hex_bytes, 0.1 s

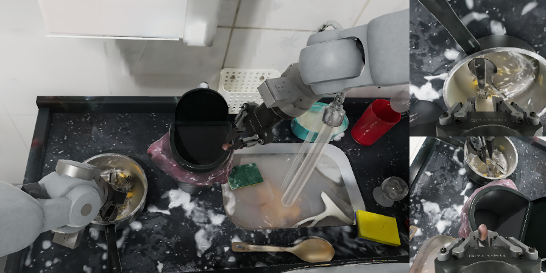R 141 630 401, -38 92 2, -42 -20 88, 15. L -100 778 348, 15 88 46, -96 1 29, 28. Camera 853, 12 83 55, 99 -14 0

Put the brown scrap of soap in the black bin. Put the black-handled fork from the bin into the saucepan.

81886B8398137CE7C0EC47C5803752800800800BA8
